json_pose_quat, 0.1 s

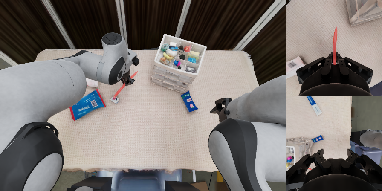R 336 -253 307, 1 1 -100, -100 3 -1, 85. L 585 102 88, -3 -5 -100, -56 -83 6, 12. Camera 228 3 842, 36 0 -93, 5 -100 2
{"right": {"position": [0.336, -0.253, 0.307], "rotation": [0.009, -0.697, 0.717, -0.001], "gripper": 0.085}, "left": {"position": [0.585, 0.102, 0.088], "rotation": [0.030, 0.955, -0.294, -0.004], "gripper": 0.012}}

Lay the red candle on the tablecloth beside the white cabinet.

{"left": {"position": [0.605, 0.094, 0.088], "rotation": [0.031, 0.961, -0.273, -0.008], "gripper": 0.000}}
